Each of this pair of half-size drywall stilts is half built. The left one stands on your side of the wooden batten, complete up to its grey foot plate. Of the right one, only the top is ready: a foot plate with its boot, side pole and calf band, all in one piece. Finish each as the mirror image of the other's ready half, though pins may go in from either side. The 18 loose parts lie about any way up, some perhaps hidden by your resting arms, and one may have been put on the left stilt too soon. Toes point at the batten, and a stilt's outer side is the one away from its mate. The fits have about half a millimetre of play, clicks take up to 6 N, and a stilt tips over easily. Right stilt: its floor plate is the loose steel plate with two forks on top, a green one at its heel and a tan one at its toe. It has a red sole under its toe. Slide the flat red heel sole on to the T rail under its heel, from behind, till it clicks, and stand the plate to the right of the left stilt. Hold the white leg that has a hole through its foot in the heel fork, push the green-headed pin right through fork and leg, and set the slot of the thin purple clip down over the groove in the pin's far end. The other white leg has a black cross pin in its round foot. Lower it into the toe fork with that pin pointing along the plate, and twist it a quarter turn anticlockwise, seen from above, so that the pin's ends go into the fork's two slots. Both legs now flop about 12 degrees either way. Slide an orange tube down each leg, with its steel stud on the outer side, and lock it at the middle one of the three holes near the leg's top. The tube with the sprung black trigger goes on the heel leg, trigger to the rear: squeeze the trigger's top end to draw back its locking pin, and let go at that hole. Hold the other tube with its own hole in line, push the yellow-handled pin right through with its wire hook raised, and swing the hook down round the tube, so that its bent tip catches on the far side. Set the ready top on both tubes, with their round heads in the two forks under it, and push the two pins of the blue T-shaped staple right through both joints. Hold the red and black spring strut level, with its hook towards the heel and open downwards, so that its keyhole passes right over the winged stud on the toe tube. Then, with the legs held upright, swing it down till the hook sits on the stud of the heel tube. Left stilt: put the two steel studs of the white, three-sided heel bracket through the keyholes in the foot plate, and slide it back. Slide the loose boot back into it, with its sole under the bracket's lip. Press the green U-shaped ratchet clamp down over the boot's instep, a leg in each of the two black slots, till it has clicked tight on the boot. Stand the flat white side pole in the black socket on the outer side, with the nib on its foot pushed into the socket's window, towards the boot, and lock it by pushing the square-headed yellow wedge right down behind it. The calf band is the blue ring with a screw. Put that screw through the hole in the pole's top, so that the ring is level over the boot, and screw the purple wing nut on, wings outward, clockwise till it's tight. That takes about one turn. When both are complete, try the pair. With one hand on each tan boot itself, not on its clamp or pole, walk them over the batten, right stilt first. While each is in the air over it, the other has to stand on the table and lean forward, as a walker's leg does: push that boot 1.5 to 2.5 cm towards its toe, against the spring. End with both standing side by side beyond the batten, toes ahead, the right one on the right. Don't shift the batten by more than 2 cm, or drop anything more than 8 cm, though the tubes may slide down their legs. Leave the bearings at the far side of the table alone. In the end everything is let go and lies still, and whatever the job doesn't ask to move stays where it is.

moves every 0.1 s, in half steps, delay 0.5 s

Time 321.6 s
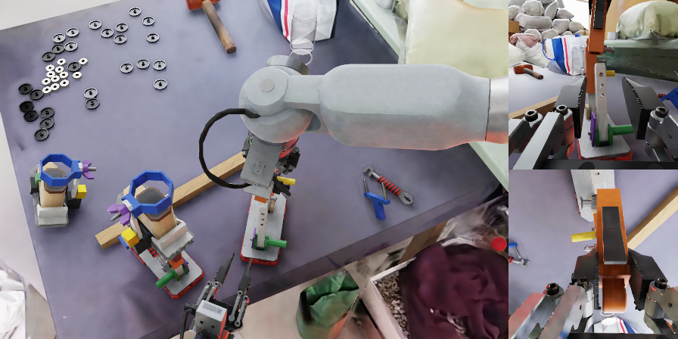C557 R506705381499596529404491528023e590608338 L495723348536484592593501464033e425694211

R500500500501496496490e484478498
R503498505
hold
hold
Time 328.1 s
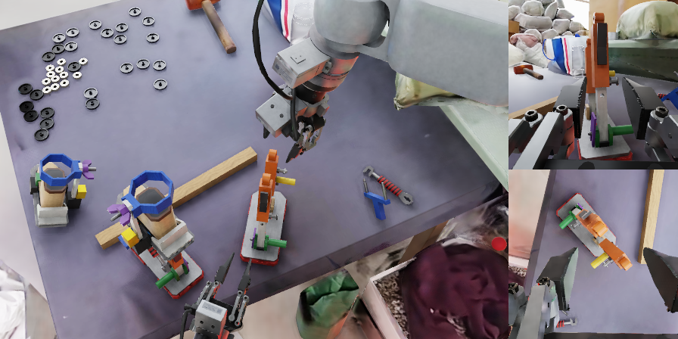C557 R509686380470595496438484577058e604602333 L495723348536484592593501464033e426695210

R502524492481526518500
R502528492481526518500
R502534490483528518500
R501536488483528518500
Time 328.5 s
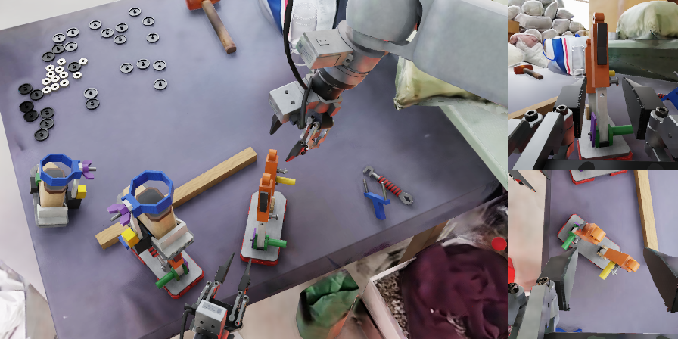C557 R510686381457590492458488590058e611606331 L495723348536484592593501464033e426695210

R502540484481526518500
R500540485481526518500
R502524490489516510500
R502520490492512508500
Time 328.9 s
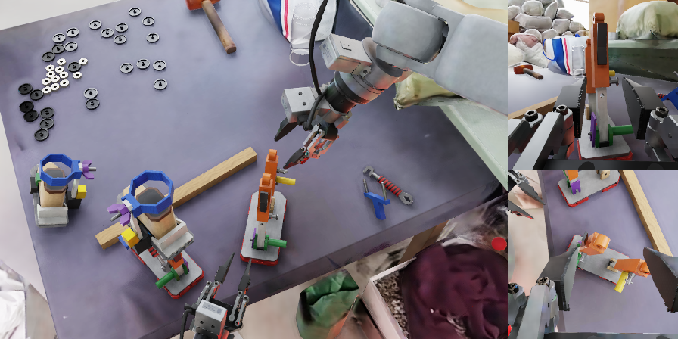C557 R510691380443582491478496597058e618613328 L495723348536484592593501464033e426695210

R495518495489516512500
R502528492489516510500
R501514494494510507500
R500508494494508507500
